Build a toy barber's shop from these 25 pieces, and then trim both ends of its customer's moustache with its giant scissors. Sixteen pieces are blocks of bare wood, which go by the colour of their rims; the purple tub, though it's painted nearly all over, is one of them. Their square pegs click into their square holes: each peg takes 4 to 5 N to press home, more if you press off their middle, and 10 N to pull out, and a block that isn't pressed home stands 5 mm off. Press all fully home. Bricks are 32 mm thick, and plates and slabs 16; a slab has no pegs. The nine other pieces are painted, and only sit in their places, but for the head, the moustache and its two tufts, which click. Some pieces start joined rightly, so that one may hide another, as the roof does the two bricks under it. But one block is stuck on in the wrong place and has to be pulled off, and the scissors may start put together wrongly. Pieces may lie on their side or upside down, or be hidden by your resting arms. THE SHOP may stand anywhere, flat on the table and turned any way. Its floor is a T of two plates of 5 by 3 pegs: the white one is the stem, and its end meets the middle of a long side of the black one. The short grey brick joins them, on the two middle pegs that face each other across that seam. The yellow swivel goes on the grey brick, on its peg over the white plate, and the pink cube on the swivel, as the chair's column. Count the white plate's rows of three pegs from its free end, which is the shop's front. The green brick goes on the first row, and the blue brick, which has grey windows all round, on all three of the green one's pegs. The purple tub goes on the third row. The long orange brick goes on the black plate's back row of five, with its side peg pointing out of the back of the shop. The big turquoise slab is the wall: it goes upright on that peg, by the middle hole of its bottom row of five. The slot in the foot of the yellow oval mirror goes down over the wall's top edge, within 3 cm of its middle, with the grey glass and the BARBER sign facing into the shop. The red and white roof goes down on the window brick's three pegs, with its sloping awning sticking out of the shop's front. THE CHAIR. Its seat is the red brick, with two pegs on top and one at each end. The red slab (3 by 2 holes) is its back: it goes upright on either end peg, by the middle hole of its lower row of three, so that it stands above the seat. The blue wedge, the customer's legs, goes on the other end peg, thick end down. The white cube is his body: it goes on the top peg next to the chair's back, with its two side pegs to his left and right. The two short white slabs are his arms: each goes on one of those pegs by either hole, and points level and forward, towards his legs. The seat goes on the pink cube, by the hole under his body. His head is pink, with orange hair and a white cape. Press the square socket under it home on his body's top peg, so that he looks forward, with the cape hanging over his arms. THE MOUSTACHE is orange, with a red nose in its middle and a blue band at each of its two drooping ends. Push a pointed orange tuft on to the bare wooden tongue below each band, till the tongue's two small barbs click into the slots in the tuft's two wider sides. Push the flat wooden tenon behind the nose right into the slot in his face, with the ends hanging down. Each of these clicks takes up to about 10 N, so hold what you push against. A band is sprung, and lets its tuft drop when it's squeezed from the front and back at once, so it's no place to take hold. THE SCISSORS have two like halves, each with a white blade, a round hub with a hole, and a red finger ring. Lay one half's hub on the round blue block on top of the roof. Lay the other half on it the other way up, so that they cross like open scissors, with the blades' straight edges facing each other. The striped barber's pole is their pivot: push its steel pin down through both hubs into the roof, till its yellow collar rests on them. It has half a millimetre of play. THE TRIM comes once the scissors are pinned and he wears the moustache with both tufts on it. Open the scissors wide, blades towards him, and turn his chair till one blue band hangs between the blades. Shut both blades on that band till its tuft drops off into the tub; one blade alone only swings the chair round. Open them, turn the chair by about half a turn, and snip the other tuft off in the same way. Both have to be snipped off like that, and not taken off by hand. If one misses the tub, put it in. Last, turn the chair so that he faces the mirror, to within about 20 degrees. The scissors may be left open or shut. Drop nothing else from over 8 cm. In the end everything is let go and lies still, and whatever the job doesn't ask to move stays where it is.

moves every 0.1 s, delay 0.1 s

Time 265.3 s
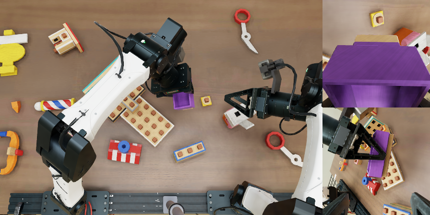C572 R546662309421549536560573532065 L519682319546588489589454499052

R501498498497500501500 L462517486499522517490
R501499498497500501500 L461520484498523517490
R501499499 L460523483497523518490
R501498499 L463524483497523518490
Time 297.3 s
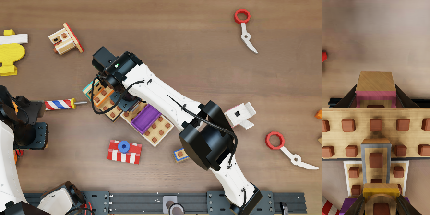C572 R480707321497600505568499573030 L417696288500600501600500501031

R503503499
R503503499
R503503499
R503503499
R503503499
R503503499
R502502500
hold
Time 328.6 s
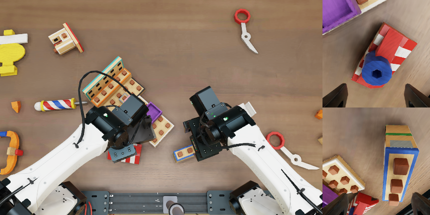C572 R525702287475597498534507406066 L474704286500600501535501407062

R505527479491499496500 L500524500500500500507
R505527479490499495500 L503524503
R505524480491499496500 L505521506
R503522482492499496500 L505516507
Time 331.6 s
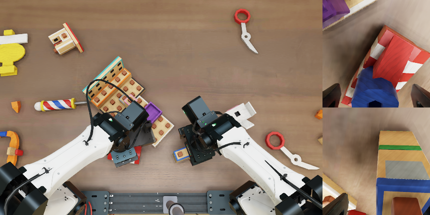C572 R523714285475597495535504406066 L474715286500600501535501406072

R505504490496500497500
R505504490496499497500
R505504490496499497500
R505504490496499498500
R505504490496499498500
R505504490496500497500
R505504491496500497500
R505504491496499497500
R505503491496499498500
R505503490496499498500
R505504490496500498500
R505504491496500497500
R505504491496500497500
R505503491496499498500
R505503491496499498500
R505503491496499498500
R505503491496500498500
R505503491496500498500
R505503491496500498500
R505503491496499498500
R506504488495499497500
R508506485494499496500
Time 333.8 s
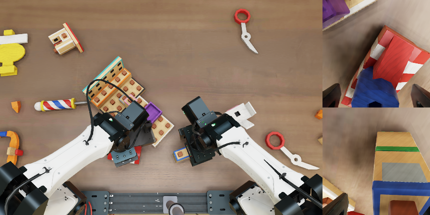C572 R523715284476597494535503406066 L474715286500600501535501406072

R509506484494499495500
R509506484494499495500
R507505486495499496500
R506504489495499497500
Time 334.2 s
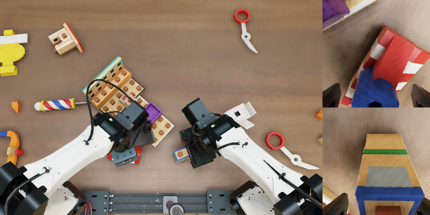C572 R524715282478597492535500406066 L474715286500600501535501406072

R504502493497499498500
R502501496498500499500
R501500499499500499500
R499499502500500500500
R499499502
R499499502
R500499502
R500499501
R499498501
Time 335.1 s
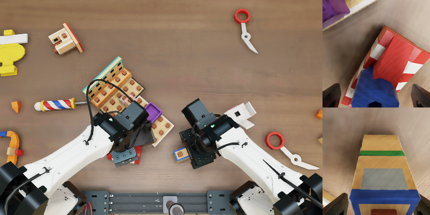C572 R524716282478597491535500406066 L474715286500600501535501406072

R499498501
R499498501
R499498502
R499498502
R499498502
R499498501
R499498501
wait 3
R500499500500500500460 L500500500500499501460
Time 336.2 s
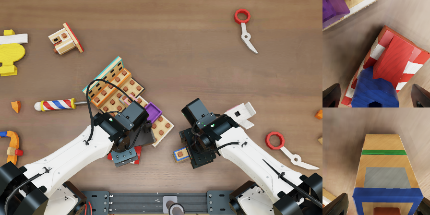C572 R524716282478597492535500406066 L474715286500600501535501406072

R501500500500500500460 L500500500500499501460
R501500499500500500467 L500500501500499501468
R501500500500500500485 L499499501500499500484
R501500499500500500485 L500499501500499500484
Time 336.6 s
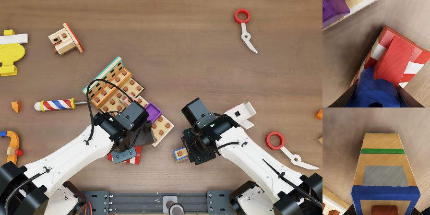C572 R524715282478597492535500406031 L474715286499600501535501406037

R501500499500500500485 L500499501500499500485
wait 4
R500483500 L499482499
R499466502501500501490 L498464498
R490458512501494500490 L487453499503495499490
R484459519501488499490 L474449499506490498490
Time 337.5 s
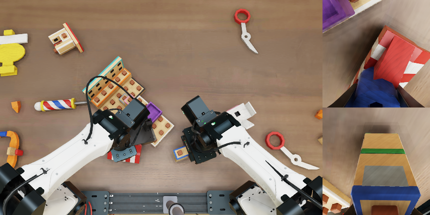C572 R523710284477597492536501407031 L474710287500600501535501406037

R480472523499483496490 L460461493506487499490
R480483522497480494490 L455473489506487500490
R484490516498482494490 L463484488505490501490
R484491517499481495490 L463486489506490500490
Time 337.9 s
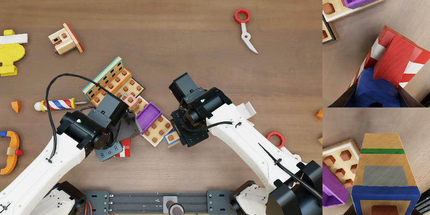C572 R515700294479597491548502412031 L465697287504599511548508413037

R484490518499481495490 L462484492508488499490
R488493514499485496490 L470487495507491499490
R488502508499486498490 L477483502509492497490
R489509500498486499490 L482480509511491495490
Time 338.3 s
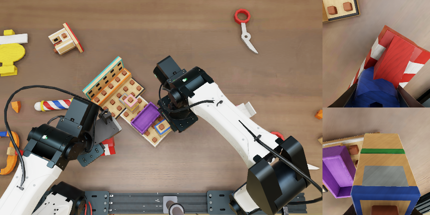C572 R509697301483598489561501420031 L455691286504598520560514421037

R487515497497487500490 L480476522515488494490
R486518497498489501490 L481471531520487493490
R490513497499493502490 L490477527516492495490
R493508499500495502490 L491481533516492495490
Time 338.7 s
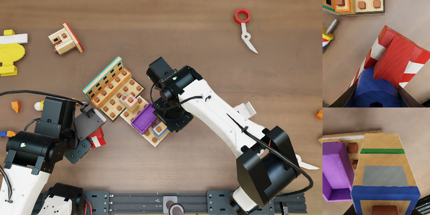C572 R507701301486598485568498427031 L448686289503596529571518432037

R496505498499497502490 L491482537516491496490
R498505497 L491483535515492496490
R498505496 L492482535516492497490
R498505496 L492481532516492497490
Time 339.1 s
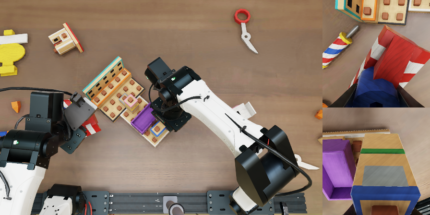C572 R505701301485598486570500429031 L444684296502593538578522442037

R498506497 L493481530515492497490
R499506497 L493481528514493497490
R499506497 L494481526513494497490
R499505496 L494481524513494497490
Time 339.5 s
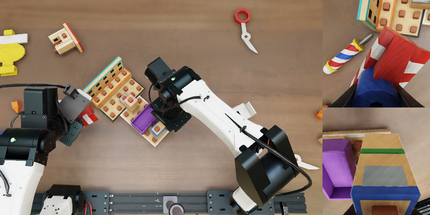C572 R505701301485598486570501429031 L441681303500589545583525450037

R499505496 L496482522512495497490
R499506496 L498484519511496498490
R499506496 L498484519510496498490
R499506496 L497484519511496498490
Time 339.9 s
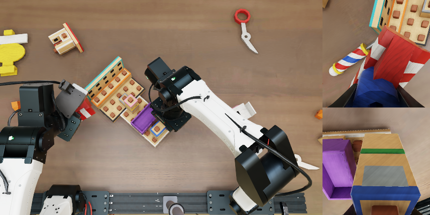C572 R505701301485598486570501429031 L440680306499587549585526455037

R499505496 L496483520511496498490
R499505496 L496484518511496498490
R499504497 L497485516510497498490
R499504497 L498485514509498499490
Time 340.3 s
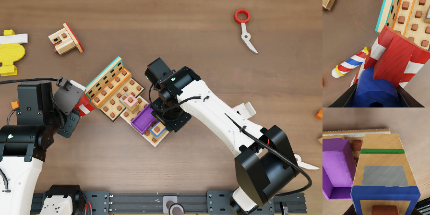C572 R505702301485598485571500429031 L439679308499586551587526458037

R499504498 L499486512508499499490
R499504498 L499487512508499499490
R499504498 L499487511508499499490
R499504498 L499487511508499499490
R499504498 L499487511508499499490
R499503498 L499487511508499499490
R500502498 L499487511508499499490
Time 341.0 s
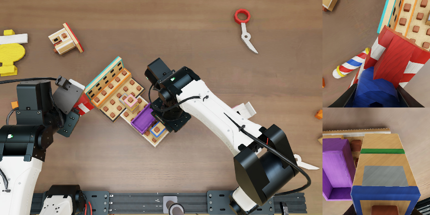C572 R505702301485598485571500429031 L439679308499585552587527459037

L500488510507499499490
L501490507505500499490
L501493504504500499490
L501496502
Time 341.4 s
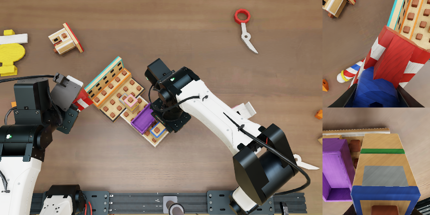C572 R505703300485598484571500430031 L439677310499583556588528461037

L500497501
hold
hold
hold
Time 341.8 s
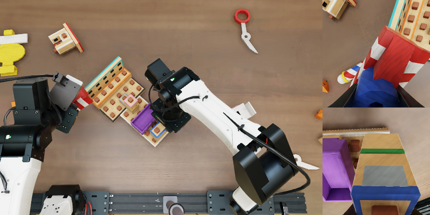C572 R505703300485598484571500430031 L439676311499582557588528461037

hold
hold
hold
hold
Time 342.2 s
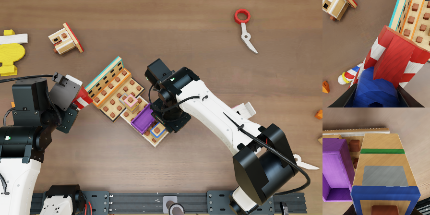C572 R505703300485598484571500430031 L439676311499582558588528462037

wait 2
R499501499
R498503498
R497505498500499500490
R497505499
R497506499500499501490
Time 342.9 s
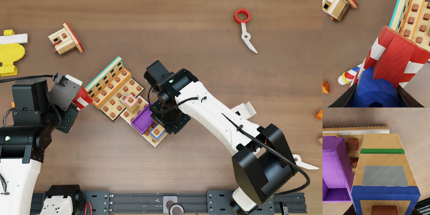C572 R504704299485598484572499431031 L439675311499582558588528462037

R497507499
R497507499499499501490
R497507499
R497505500
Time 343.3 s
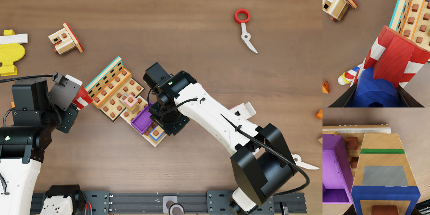C572 R504705299484597483573500431031 L439675311499582558588528462037

R499505499
R499503500
R499503501
R499502501
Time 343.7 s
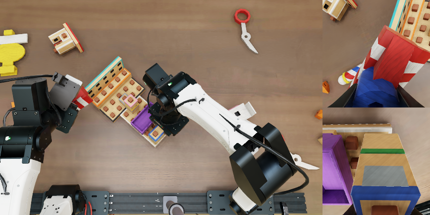C572 R503706298484597483573500431031 L439675311499582558588528462037

R499502501
R500502501
R499502501
hold
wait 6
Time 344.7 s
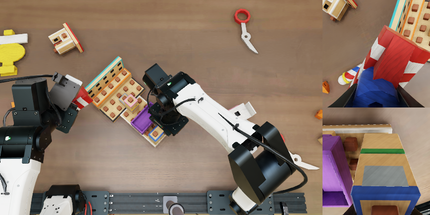C572 R503707298484597483573499431031 L439675311499582558588528462037

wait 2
R499500500500499500490
R498501500
R498502499500498501490
R497503499
R498502500
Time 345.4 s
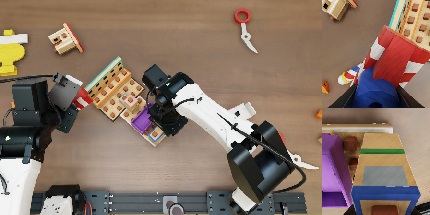C572 R503707298484597482573499432031 L439676311499582558588528462037

hold
R501502499
R501502499
R501502498
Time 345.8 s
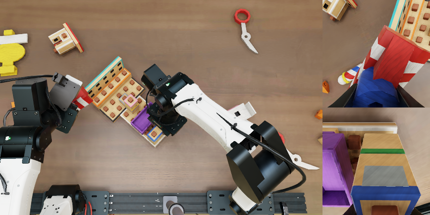C572 R502707299483597483574501433031 L439676311499582558588528462037

R502502498
R502501498
R502501498
R502501498
R502501498
R502501498
R502501498
R502501498
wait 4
R500501500
R500502500
R500503500500499500490
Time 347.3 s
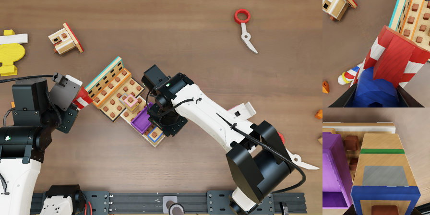C572 R503708298484597482574500433031 L439676311499582558588528462037

R500503500
R499504501
R499505501
R499505502
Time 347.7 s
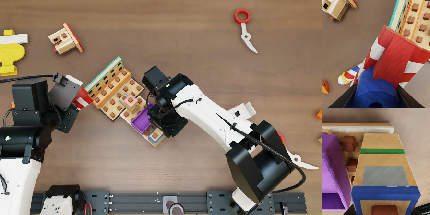C572 R503709298484597482575499433031 L439676311499582558588528462037

R498505501
R498506502
R498507502
R498508502
R498508501
R499508501
R499508501
R499508501
R499508501
R499508501
R499508501
R499508501
R499508501
R499508501
R499508501
R499508501
R499508501
R499508501
R503512500499500497490
R508516499499500495490
R509523501500499493490
R511531504501499492490
R518535502500499488490
R524540500500499485490
R526540496498499483490
R528538494496500483490
R527538491494500484490
R525536488493500485490
R521535489494500487490
R517535491494500489490
R515535495496500490490
R513535498497499491490
R517535497497499489490
R521537496497500487490
R509520499498500494490
R496504502500500501490
R497505502
R499507501
R499507501
R499507501
R499507501
R499507501
R499507501
R499507501
R499507501
R499507501
R499507501
R499507501
R499507501
R503492500501499499490
R506477500502498497490
R505472499503496497490
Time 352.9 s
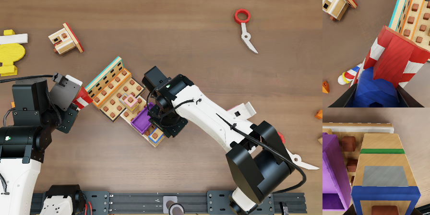C572 R503709297484597482575500434031 L439676311499582558588528462037

R503468499504494497490
R501470499504494498490
R501472498504494498490
R502480500503498499490
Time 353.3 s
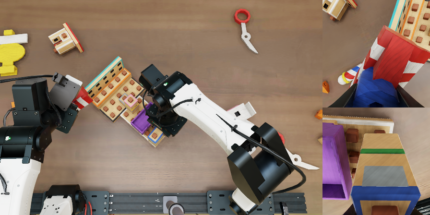C572 R502705297487597482578499438031 L439676311499582558588528462037

R502487502502500500490
R502491502
R502493503501502501490
R502496503501503501490
R502496503501503501490
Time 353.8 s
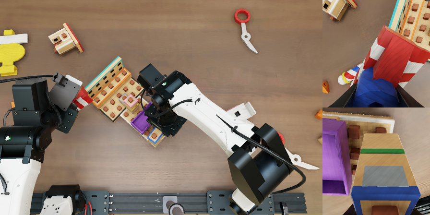C572 R502704297487598482579499439031 L439676311499582558588528462037

R502498502501503501490
R501499504501504501490
R501498504501504501490
R501495504501503501490
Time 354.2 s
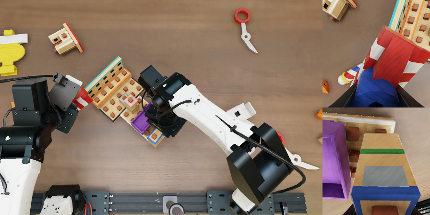C572 R502706297487598482579499439031 L439676311499582558588528462037

R501494503500503501490
R502493502
R502493502
R502493502
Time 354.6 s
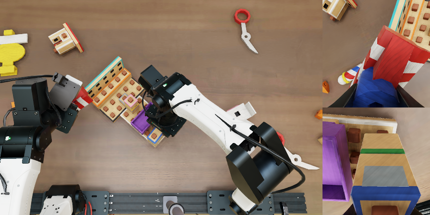C572 R502706297486597482579500438031 L439676311499582558588528462037

R502493502
R502493502
R502493502
R502493502
R502493502
R501493501
R501493501
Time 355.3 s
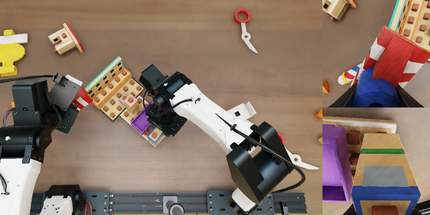C572 R502706298486597482578500437031 L439676311499582558588528462037

R501493500
R501495501
R501498501
R501499501500503500490
R501500501500503501490
R501501501499504501490
R501501501499504501490
R500500501500504501490
R500501501500504501490
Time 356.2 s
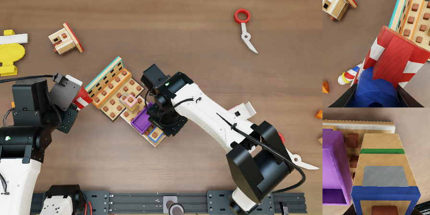C572 R503707298485597482576500435031 L439676311499582558588528462037

hold
R500498501
R500497501
R500497501
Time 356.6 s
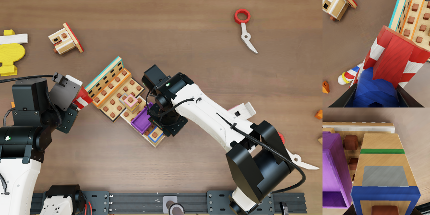C572 R503708298484597482575500434031 L439676311499582558588528462037

R500497500
R500497500
R500497500
R500497500
R500497500
R501497500
R501497500
R500497500
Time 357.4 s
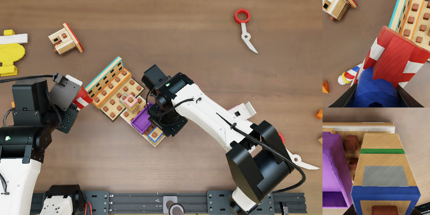C572 R503708298484597482574500433031 L439676311499582558588528462037

R500497500
R500498500
R500500500
R500501500
R500501501
R500501501
R499502501
R499503501
